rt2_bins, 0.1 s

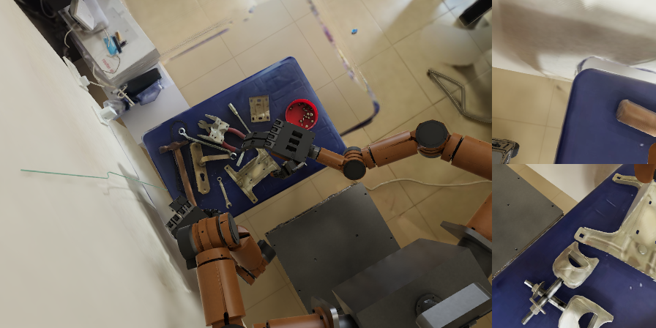R 465 129 117, -23 45 -86, -97 -5 24, 121, tips -94 -57 162, -157 -184 142, -133 -206 137, -37 -90 43, -19 -109 34. L 441 465 85, 17 5 -98, 59 80 14, 76, tips -94 68 154, -121 147 153, -97 166 151, -37 91 42, -18 109 35. Camera 376 268 1474, 9 -5 -99, -49 -87 0

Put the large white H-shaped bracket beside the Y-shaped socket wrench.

1 128 128 128 128 128 128 51 128 128 128 128 128 128 128 128 128 128 128 128 128 128 128 128 128 128 128 128 128 129 128 128 128 128 128 128 128 128 128 128 128 128 128 128 128
